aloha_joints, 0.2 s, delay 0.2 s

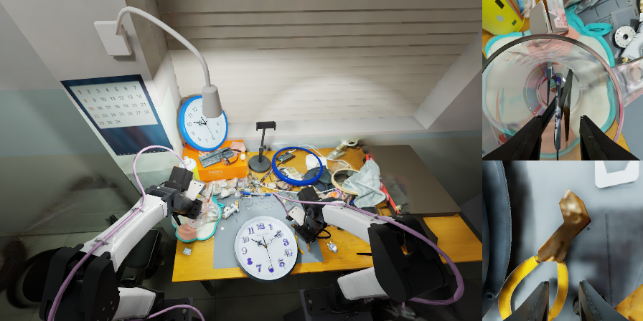R joints 12 85 38 -40 0 -24, 216 -237 23, 4 1 -100, 59 -81 1, 20. L joints -18 83 56 -42 3 7, 304 180 122, 33 -16 -93, -42 -91 0, 27. Camera -66 27 822, 65 -4 -76, -6 -100 0
[-0.309, 1.443, 0.984, -0.738, 0.046, 0.114, 0.30, 0.213, 1.491, 0.671, -0.704, -0.005, -0.417, 0.23]

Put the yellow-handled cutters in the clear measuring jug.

[-0.308, 1.394, 1.070, -0.857, 0.047, 0.115, 0.32, 0.212, 1.557, 0.702, -0.715, -0.006, -0.400, 0.24]
